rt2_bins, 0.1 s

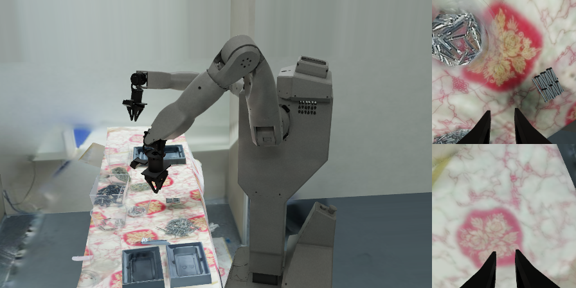R 752 -253 127, 11 19 -97, 98 -15 9, 18. L 383 460 90, 5 -16 -99, -25 -96 14, 23. Base. Head 22 56. Camera -176 2013 866, 20 -92 -34, -98 -21 0

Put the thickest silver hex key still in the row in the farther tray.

0 128 128 128 128 128 128 204 126 138 129 127 129 133 186 128 128 128 128 128
